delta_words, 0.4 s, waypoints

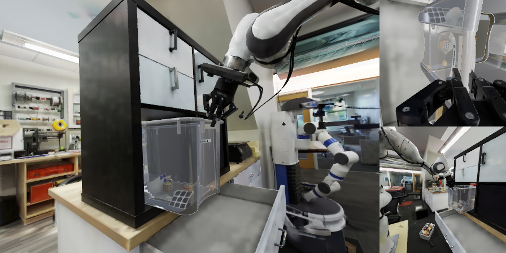R 77 -35 546, -41 87 27, -74 -49 47, 16. Camera 284, 0 -4 100, 100 6 0

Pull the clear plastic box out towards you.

R right 64 down 30 near 41 tipaway 2 cw 1 tipleft 4 close 16
